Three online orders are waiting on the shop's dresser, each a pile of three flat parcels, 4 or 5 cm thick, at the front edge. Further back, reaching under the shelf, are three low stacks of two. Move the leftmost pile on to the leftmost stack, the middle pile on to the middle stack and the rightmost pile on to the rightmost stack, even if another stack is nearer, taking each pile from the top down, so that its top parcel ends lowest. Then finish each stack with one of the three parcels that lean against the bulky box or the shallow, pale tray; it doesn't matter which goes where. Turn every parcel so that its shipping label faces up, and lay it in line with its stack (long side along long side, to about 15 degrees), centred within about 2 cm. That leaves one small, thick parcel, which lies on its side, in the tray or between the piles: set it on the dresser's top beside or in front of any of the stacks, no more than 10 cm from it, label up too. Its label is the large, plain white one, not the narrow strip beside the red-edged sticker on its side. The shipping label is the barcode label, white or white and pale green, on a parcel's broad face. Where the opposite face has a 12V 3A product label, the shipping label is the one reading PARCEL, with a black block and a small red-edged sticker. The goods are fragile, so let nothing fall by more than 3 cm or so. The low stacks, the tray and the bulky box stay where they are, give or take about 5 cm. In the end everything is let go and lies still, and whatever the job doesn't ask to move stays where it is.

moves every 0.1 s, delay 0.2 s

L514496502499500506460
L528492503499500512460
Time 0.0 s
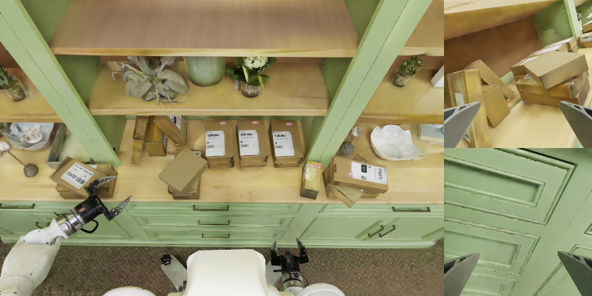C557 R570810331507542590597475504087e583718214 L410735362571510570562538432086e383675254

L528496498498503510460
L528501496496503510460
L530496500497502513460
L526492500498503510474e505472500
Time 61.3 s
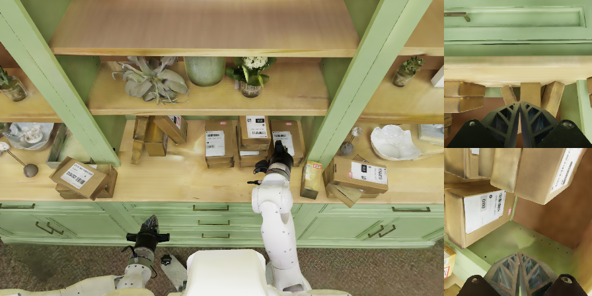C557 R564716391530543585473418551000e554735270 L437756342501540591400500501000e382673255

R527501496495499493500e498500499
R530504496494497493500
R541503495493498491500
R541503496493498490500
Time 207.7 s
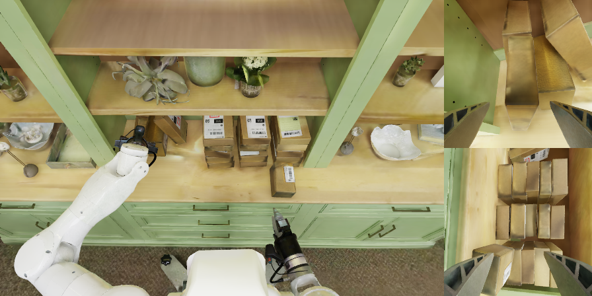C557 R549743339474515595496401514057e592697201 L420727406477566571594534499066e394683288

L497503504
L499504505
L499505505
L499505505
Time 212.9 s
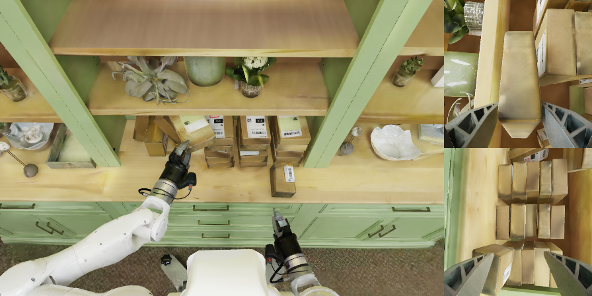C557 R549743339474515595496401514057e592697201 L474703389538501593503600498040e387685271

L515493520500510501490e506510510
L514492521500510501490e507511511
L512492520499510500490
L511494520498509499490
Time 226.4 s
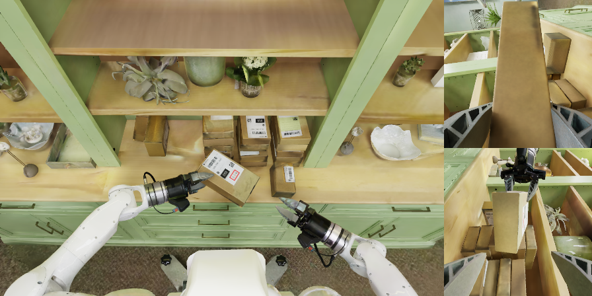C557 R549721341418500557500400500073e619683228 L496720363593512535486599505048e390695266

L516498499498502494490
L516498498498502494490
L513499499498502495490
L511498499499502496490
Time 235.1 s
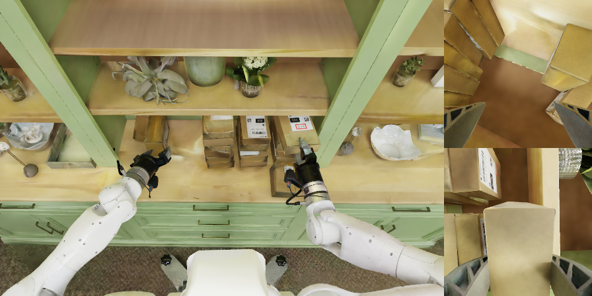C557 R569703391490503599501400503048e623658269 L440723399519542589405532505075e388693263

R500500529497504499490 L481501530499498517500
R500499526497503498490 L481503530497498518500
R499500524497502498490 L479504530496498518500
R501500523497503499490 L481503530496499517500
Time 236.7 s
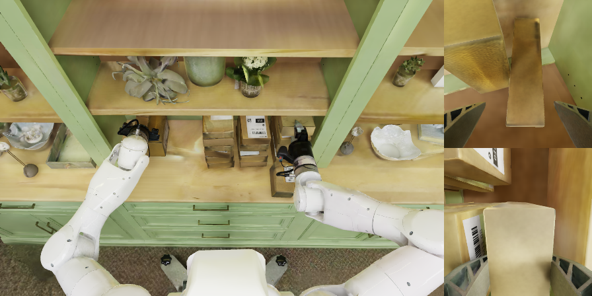C557 R570707409499511599500401511048e614651289 L418729428483557580405468503075e402693294

L498502504498500502500
L499500503e500492504
L500499502e498493502
L498499501
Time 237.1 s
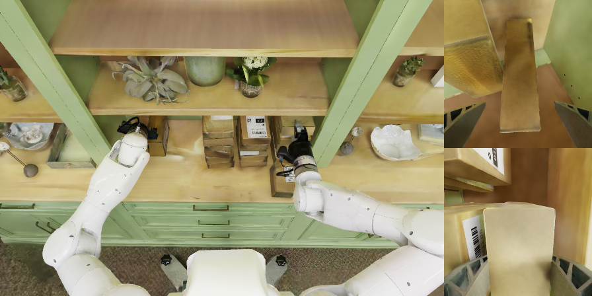C557 R570707409499511599500401511048e614651289 L417729429482558579406466504075e403692295

L498500500
hold
hold
hold
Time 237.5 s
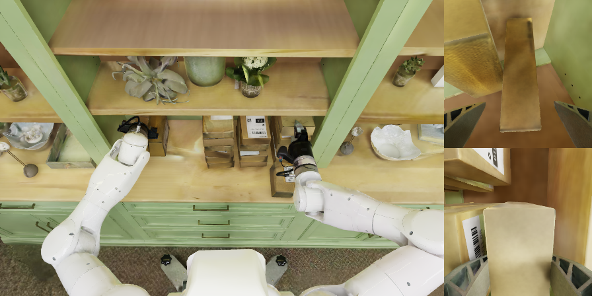C557 R570707409499511599500401511048e614651289 L417729429481558579406465503075e403691296

hold
R500501501495501500514
R500503501490501500514
R500504500487500500512
R501501500488500500500
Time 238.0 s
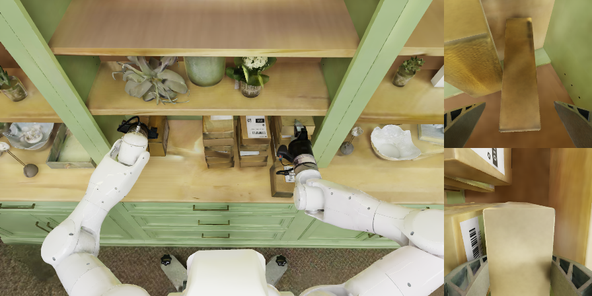C557 R570708410499518598500402518058e614649289 L417729429481558579406465503075e402691296

R501498492494500500500
R500498484
R501504477
R501503477
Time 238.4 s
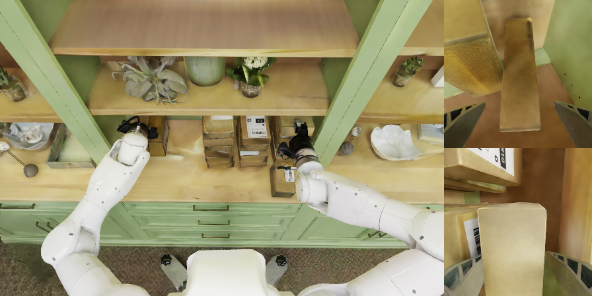C557 R570707407499528596499404528060e615646285 L417729429481558579406465503075e402691296

R501502479
R501502482
R501504485
R501505490
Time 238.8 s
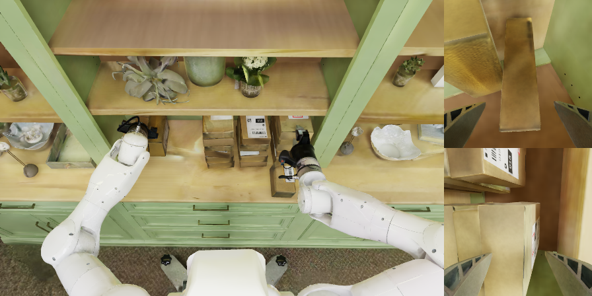C557 R570707399499527596499404527060e618647279 L417729429481558579406465503075e402691296

R501497492
R501488492
R501490494
R501497497
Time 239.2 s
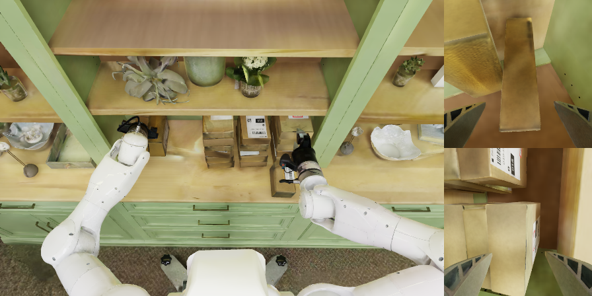C557 R570704397499528596499404528060e620648276 L417729429481558579406465503075e402691296

R501504498
R501504498
R501504498
R501504498
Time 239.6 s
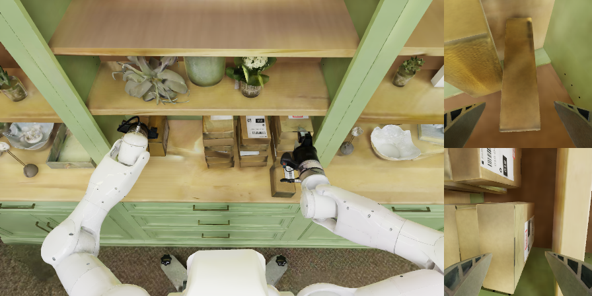C557 R570703396499527596499404527060e620648274 L417729429481558579406465503075e402691296

R500504498
R500502499
hold
hold
hold
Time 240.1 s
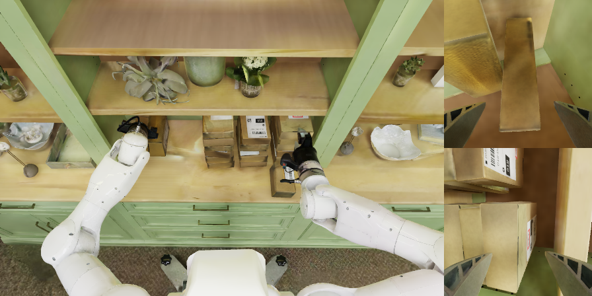C557 R570704396499528596500404528060e620648274 L417729429481558579406465503075e403691297

L498505510
L497509519501500500500
L498508516
L499507512
L498506512
L498506511
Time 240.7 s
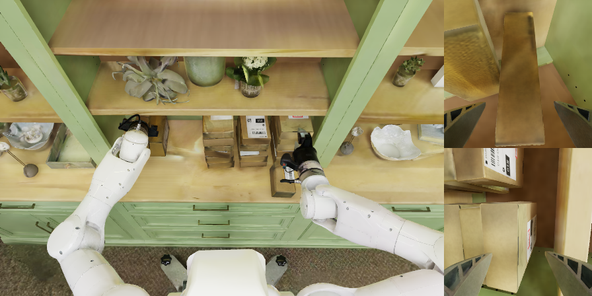C557 R570704396499528596500404528060e620648274 L416733435481558580406465503075e406691300

L499504507
L500503506
L499503506
L499503506
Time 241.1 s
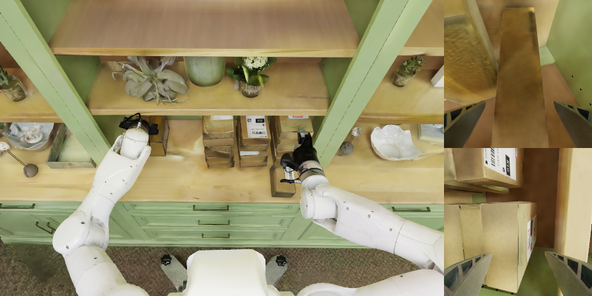C557 R570704396499528596500404528060e620648274 L415735439481558579406465503075e408690302

L499503506
L499503507
L500503506
L500501503
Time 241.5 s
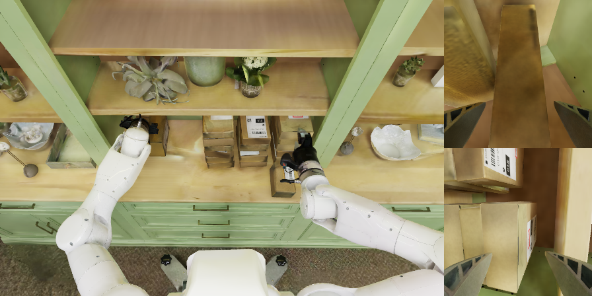C557 R570704396499528596500404528060e620648274 L414736441481558580406465503075e410690303

Le499495501
Le498495501
L498499500
hold
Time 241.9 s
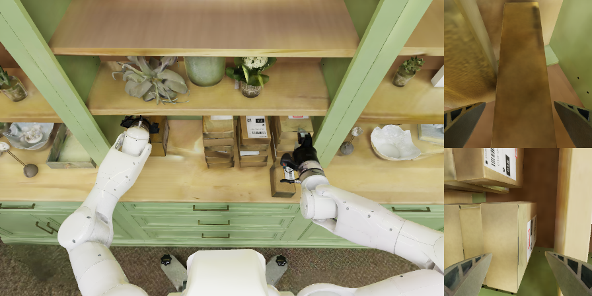C557 R570704396499528596500404528060e620648274 L415737442481558580406465503075e410690304

hold
hold
L500500500500500500460
L500500500500500500460
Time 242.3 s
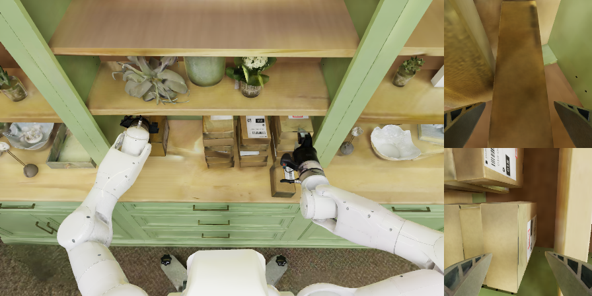C557 R570704396499528596500404528060e620648274 L414737442481558580406465503075e410689304

L500499500500500500460
L500499500500500500460
L500499501500500500460
L500499501500500500460
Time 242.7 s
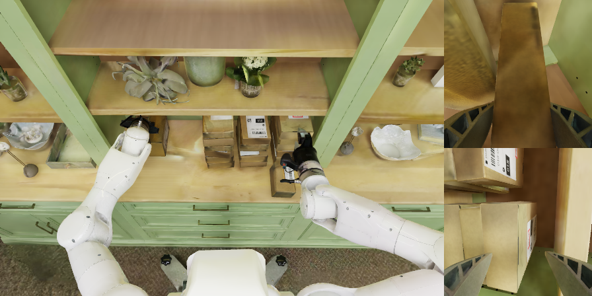C557 R570704396499528596500404528060e620648274 L414737441481558579406465503048e410689304

hold
hold
hold
hold
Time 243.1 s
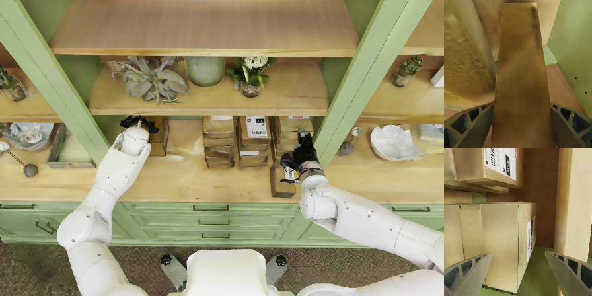C557 R570704396499528596500404528060e620648274 L414737442481558579406465503048e410689304

hold
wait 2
R493504487502494500513 L494491498
R486507474504487501513 L488482497
R489511475502490502508 L487480498
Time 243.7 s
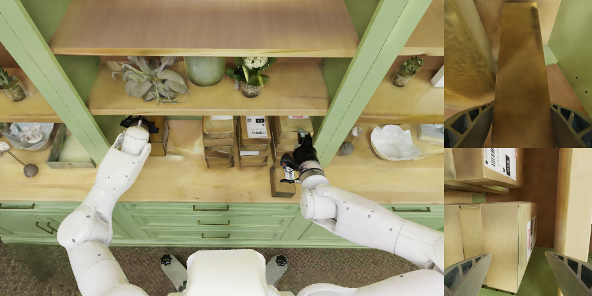C557 R568703395495526596497403526065e621649271 L414736441482558579406465504048e409688304

R489508476503490502500 L491484490501499497490
R484505471504486501500e494461492 L496489480500499495490
R491507473503488500500e492461495 L495492482499499496490
R494509473503489500500 L496492480499499496490
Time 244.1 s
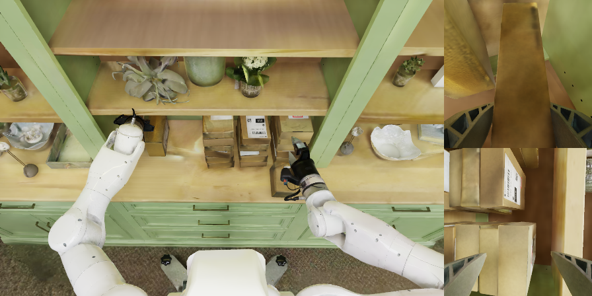C557 R561706384477521595496402520073e624651263 L411730437483559579405469503048e405687301

R488510470504487501500 L497489475499498495490
R491511475502490501500 L496491479500498496490
R491511475501489501500 L495490478500498496490
R487509471503486502500e495489508 L496489472499498494490
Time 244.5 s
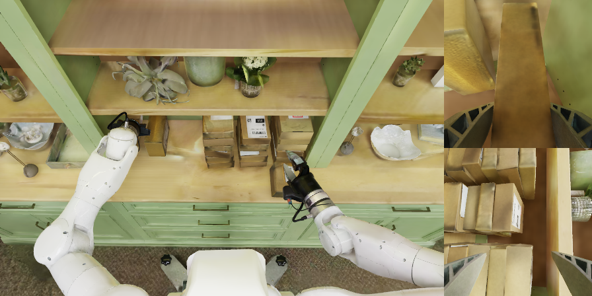C557 R557709373461516591494401515073e621641262 L410726429485561578403474501048e399686294

R492511476502490501500 L495489476499499495490
R491513476501489501500 L494488475499499496490e484488479
R486510471503486502500 L496488469499498494490e483486475
R492510477502490501500 L495489475499498496490
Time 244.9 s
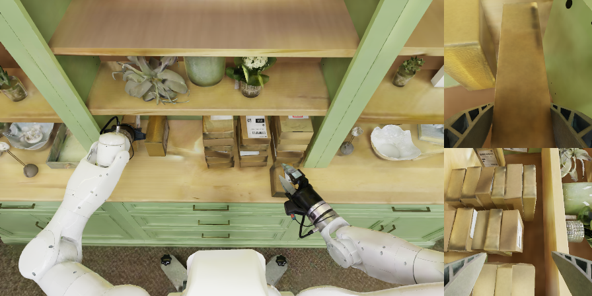C557 R550711363445510583494401509073e620639264 L409723418489564576402483500048e393684286

R492510478501490502500 L494489475499498496490
R488509473502488503500 L496488469499498494490
R491510476502489503500e501509509 L495487471499497495490
R489510475502489503500e502510509 L494487471499497495490
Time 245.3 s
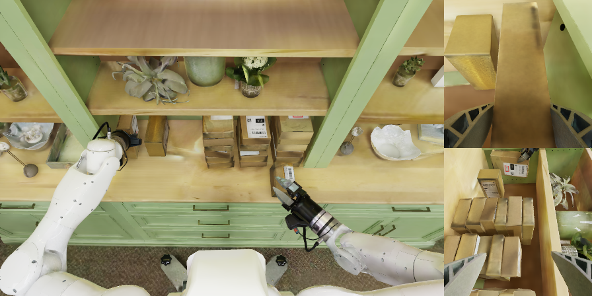C557 R545713352431505572496400503073e620641265 L408719407492566575400491498048e388680277

R486510471502486503500 L497487468498498493490
R489508476501489503500 L495488472499498495490
R497505491501496501500 L495488472499497496490
R500501498 L497489467498497494490
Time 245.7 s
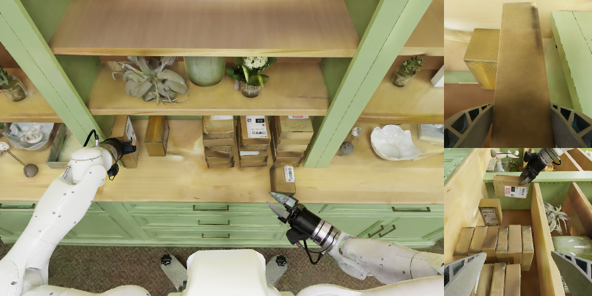C557 R540717342419500559500400500073e622645267 L407714395496568573400499494048e384673266

L496489471499498495490
L495489471499498495490
L498489467498497494490
L497489468498497494490
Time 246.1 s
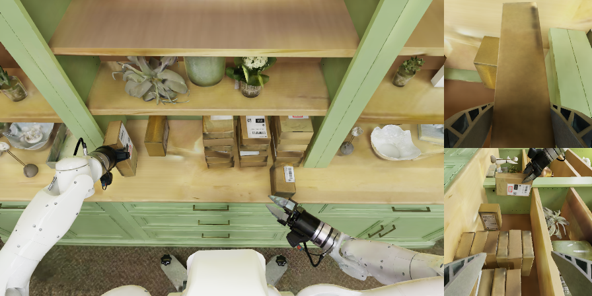C557 R540717341419500559500400500073e622647267 L407710383500570571401508492048e382665255

L499489468498497494490
L499490465498497493490e511460463
L501489464498497492490e516457460
L496494476498497497490
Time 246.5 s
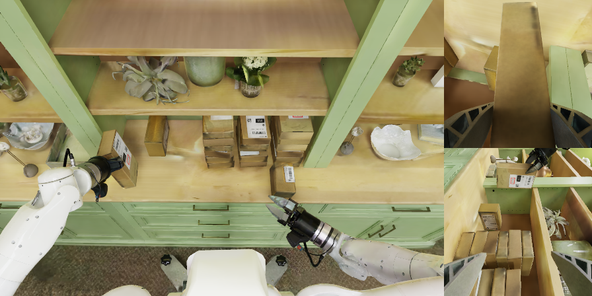C557 R540717341419500559500400500073e622647267 L409706370506572570403520488048e384654242

L501496477499498496490
L509497471499498491490
L510496465499497489490
L503497479499498494490e515484478
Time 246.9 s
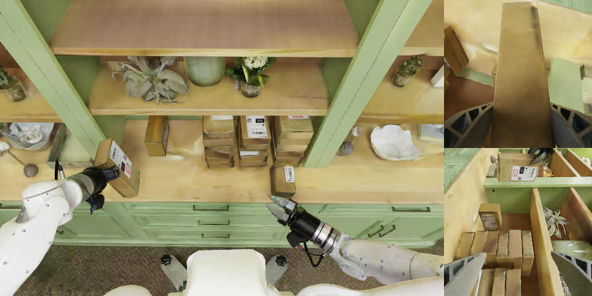C557 R540717341419500559500400500073e622647267 L411704359511573568405529485048e389644231

L512502485501499493490e512488484
L524507484502500488490
L525509482500501488490
L525509492501502489490
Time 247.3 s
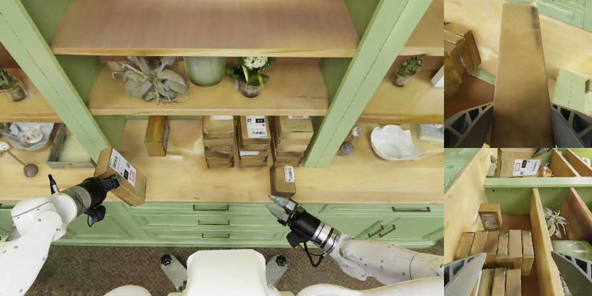C557 R540717341419500559500400500073e622647267 L417704351520570569410542484048e394640222

L530510499503503487490
L532513499502504487490e498498505
L532512500502504488490e496497510
L534513501501505488490
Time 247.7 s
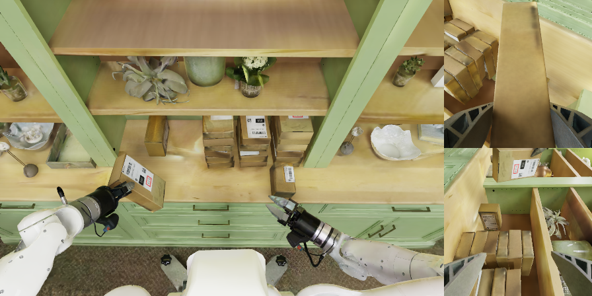C557 R540717341419500559500400500073e622647267 L428707349534562570419557489048e395641220

L533512501501505488490
L533509503501505488490
L535509504501506487490
L531508504500506488490e490503524
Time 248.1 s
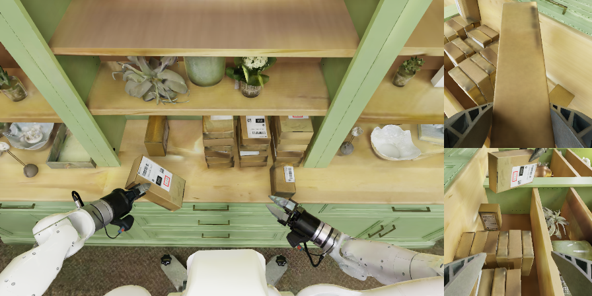C557 R540717341419500559500400500073e622647267 L443711351551552569430571497048e391643227

L531508504500506488490e490504527
L534507506500507487490
L530506504499506489490
L529506505499506489490
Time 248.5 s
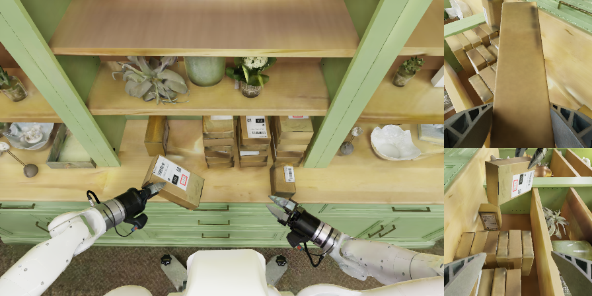C557 R540717341419500559500400500073e622647267 L455713353563543564442581503048e387647235

L534505506499508487490
L529505504499507489490
L529504505498507489490e495522526
L533504506497508487490e496529530
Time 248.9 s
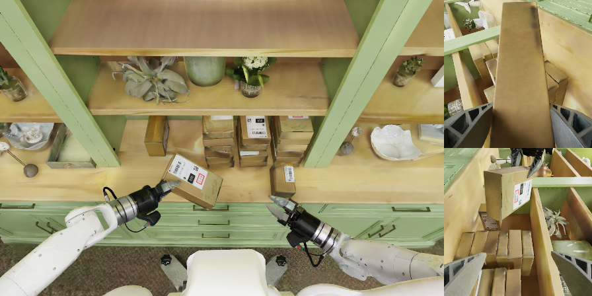C557 R540717341419500559500400500073e622647267 L466715355575533558455589507048e383656245

L527502504498507489490
L527501505498507489490
L532502507497509487490
L526501505497507489490
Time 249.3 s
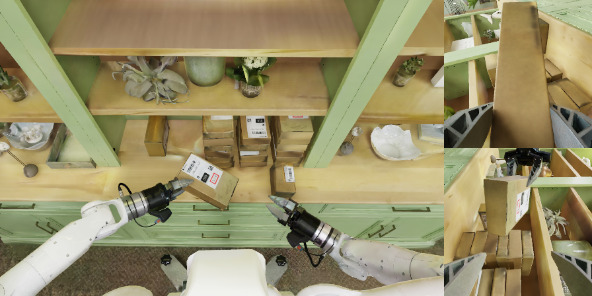C557 R540717341419500559500400500073e622647267 L477716357584523549470595507048e382667255

L523501505497506491490
L524501505497507491490
L525499505497507490490e510535518
L515499503498504493490e508525510
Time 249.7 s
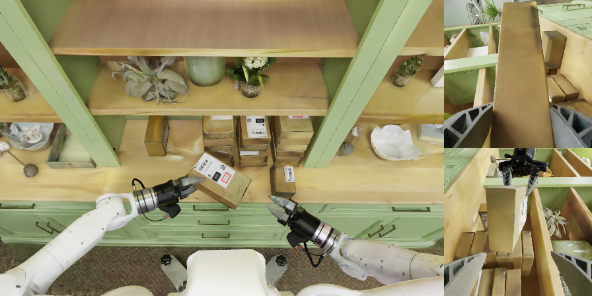C557 R540717341419500559500400500073e622647267 L489717359592511537486599505048e385680264

L511499503498503495490
L511499503498504495490
L512498503499503495490
L510498503499503496490
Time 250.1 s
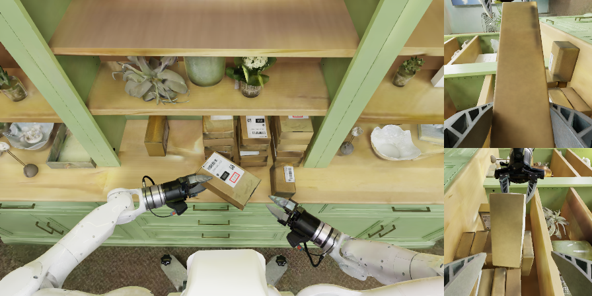C557 R540717341419500559500400500073e622647267 L494718360595506532492600503048e387687268

L508499501499503497490
L507499502499502497490
L507499500499502497490
L507499501499502496490
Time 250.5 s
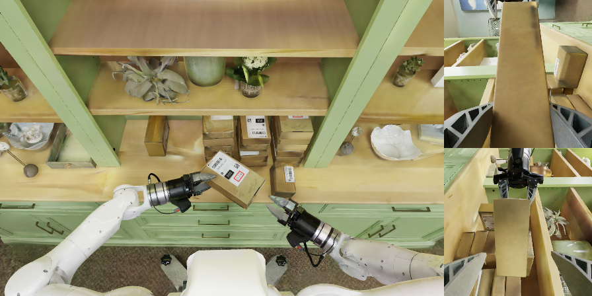C557 R540717341419500559500400500073e622647267 L497718361596503528497600502048e390692272

L506498501499502497490
L504499500
L501498500
hold
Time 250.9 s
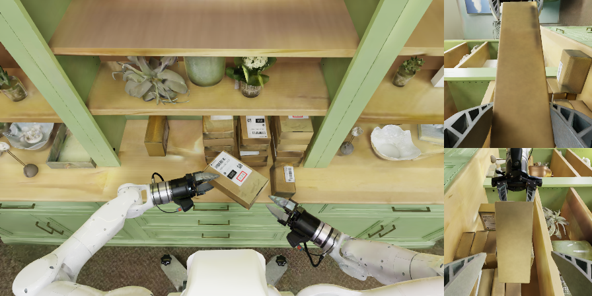C557 R540717341419500559500400500073e622647267 L499718361596501526499600501048e391693274

hold
L501498499
hold
hold
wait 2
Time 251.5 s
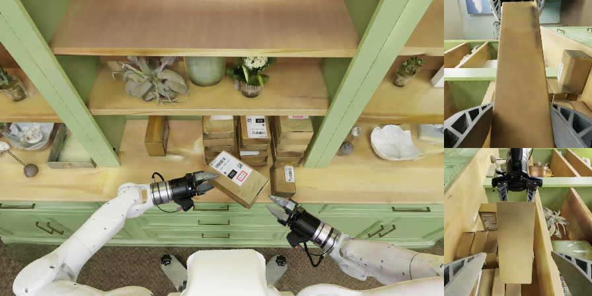C557 R539718342419500559499400500073e623649266 L499717361597500526500600501048e391693274

hold
R489502507
R480503512499499500500
R479499512
R483497510
R486498509
R488498507
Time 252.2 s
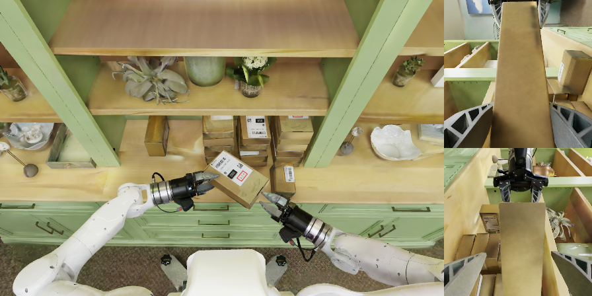C557 R533719346419501558499400501073e624654264 L499717361597500526500600501048e391693274

R492498504
R493498504
R493498504
R494497504
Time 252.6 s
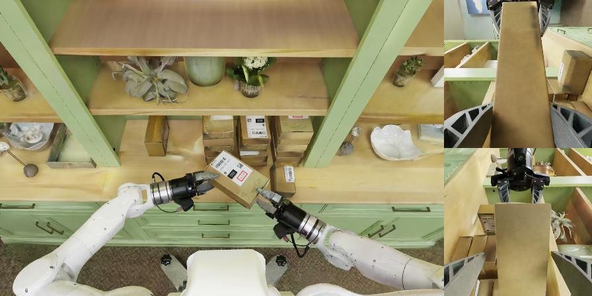C557 R530719348419501558499400501073e625660261 L499717361597500526500600501048e391693274

R493498503
R493498503
R494497504
R495497503
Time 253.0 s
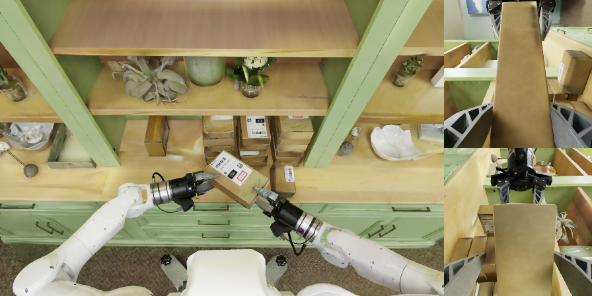C557 R528719349419501558499400501073e625665259 L499717361597500526500600501048e391693274

R498497501e500509494
R499498500
R499501499
hold
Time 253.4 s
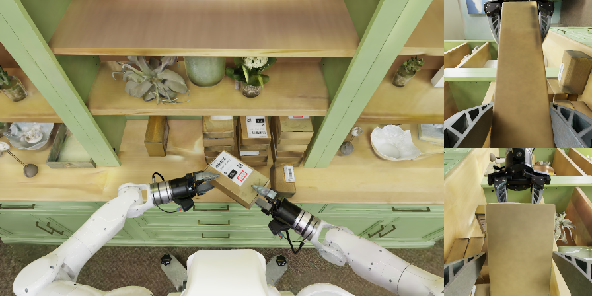C557 R527718350419501558500400500073e626668256 L499717361597500526500600501048e391693274

hold
hold
hold
R500500499500500500460e500506496
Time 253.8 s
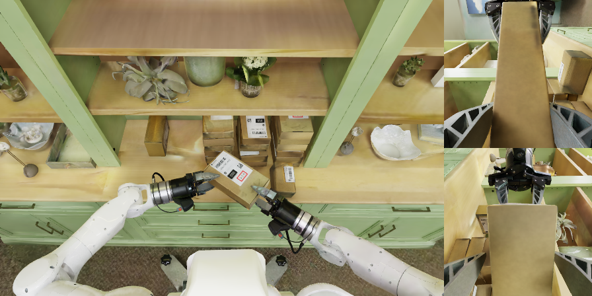C557 R527718350419500558500400500073e626670255 L499717361597500526500600501048e391693274

R500500500500500500460e500506496
R500500500500500501460
R500500500500500500460
R500500500500500500460e500498502
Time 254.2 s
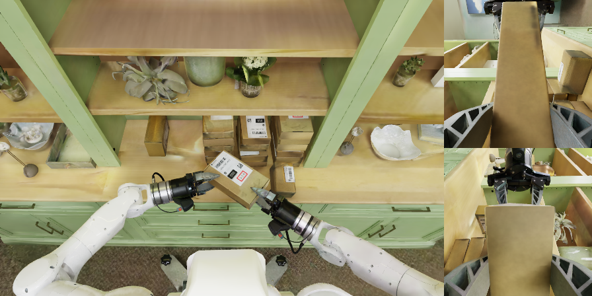C557 R527718350419500558500400500048e626671254 L499718361596500526500600501048e391693274

R500501500500500500460
hold
hold
hold
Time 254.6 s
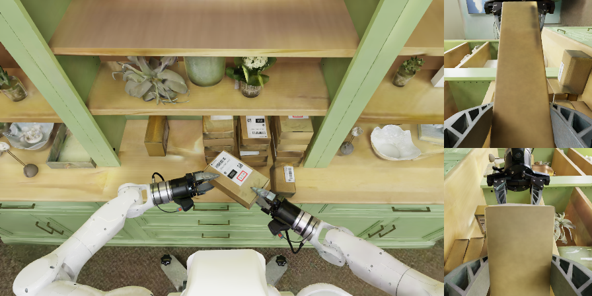C557 R527718350419500558501400500048e625671254 L499718361596500526500600501048e391693274

hold
L500500500500500500529
L500500500500500500529
L500500500500500500524
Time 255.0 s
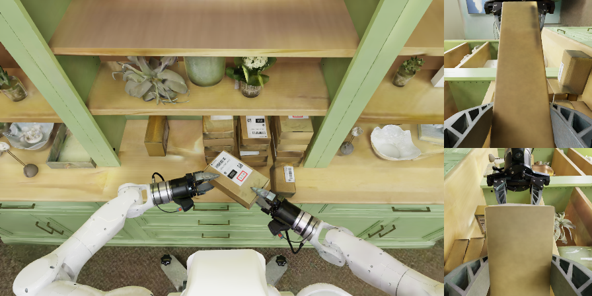C557 R527718350419500558500400500048e625671254 L499717361596500526500600501051e391694274

R500497500 L499502501500500500506
R500498500 L499502501
L499502501
hold
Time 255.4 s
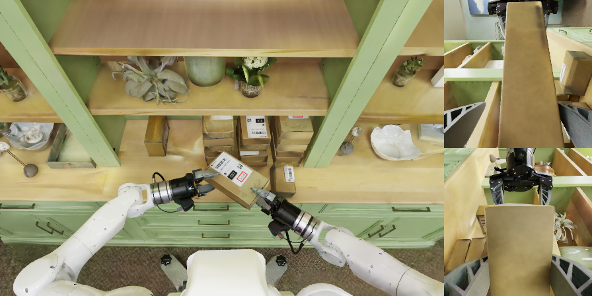C557 R527719350419500558500400501048e625671254 L499717361597499526501600501075e391693274

L488501497
L476501494
L470503493499498501500
L472503493499497502500
